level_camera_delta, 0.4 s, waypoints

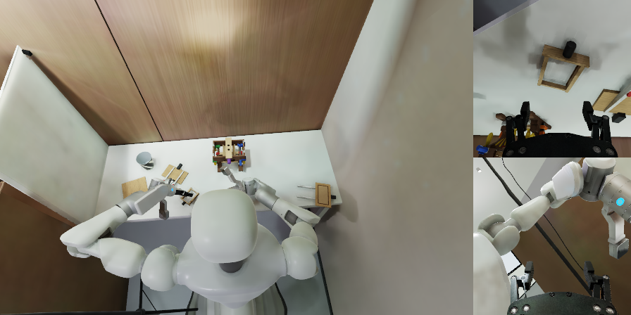R -171 1069 418, -80 -38 -46, -59 61 53, 68. L -301 1212 529, 29 90 32, -90 15 40, 69. Camera 1298, -2 85 52, 100 3 0

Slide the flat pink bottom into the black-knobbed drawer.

R505545475532485477501 L482532474518525509501
